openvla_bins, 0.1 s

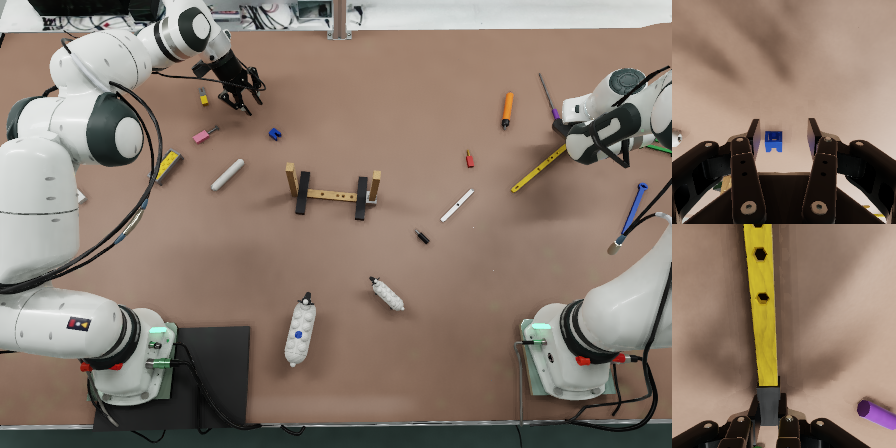R 729 -266 1204, 27 13 95, -63 -73 28, 18. L -247 -350 1198, 40 59 70, 63 -73 26, 46. Camera 1055, 0 -34 -94

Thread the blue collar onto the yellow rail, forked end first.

127 127 127 128 128 128 1 128 128 128 128 128 128 133
